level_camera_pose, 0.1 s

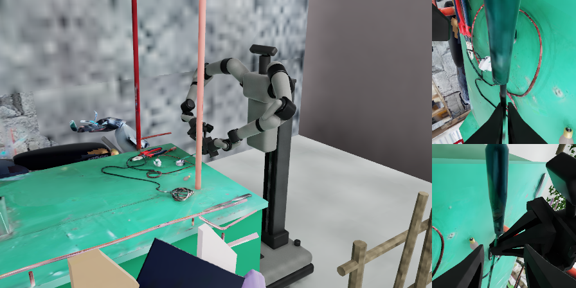R -74 673 1887, 37 61 -70, 54 -76 -37, 35. L -88 711 1811, -73 55 41, 40 83 -39, 4. Camera 817, 0 34 94, 100 0 0
R482668722537561430554424463035 L478678703427555541540583461004

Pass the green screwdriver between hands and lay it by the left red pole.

R481664723537560429554424463036 L478678703427555541540583461000
